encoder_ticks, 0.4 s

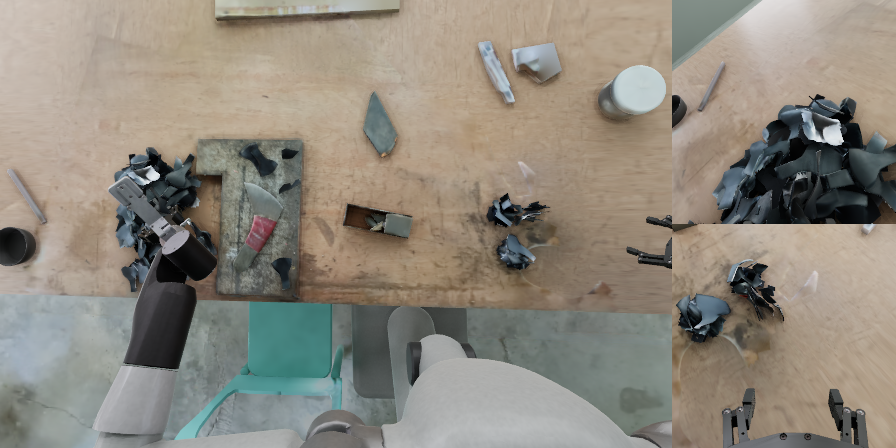R joints -50 57 51 -103 27 17 74, 299 -402 134, 39 58 -71, 82 -57 -3, 69. L joints -93 95 118 -98 -111 16 56, 344 682 116, 31 69 -65, 69 -64 -35, 68. Camera 301 192 855, 4 8 -100, -1 -100 -8
1485,2698,2626,873,2350,2247,2890,69,987,3132,3392,938,789,2233,2688,68

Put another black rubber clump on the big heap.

1485,2698,2626,873,2350,2247,2890,69,966,3171,3357,889,794,2281,2714,69
